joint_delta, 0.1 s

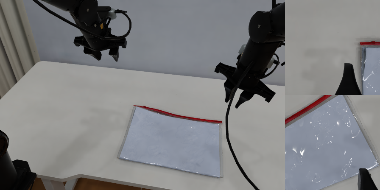R joints 24 98 -54 1 38 53, 311 -170 219, 19 9 -98, -47 -87 -17, 20. L joints -20 95 -58 19 26 -36, 392 196 263, 49 -6 -87, -2 -100 6, 45. Camera -227 -35 635, 77 15 -62, 20 -98 0

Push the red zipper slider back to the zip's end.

R530591451503504579495 L469584454536489434497
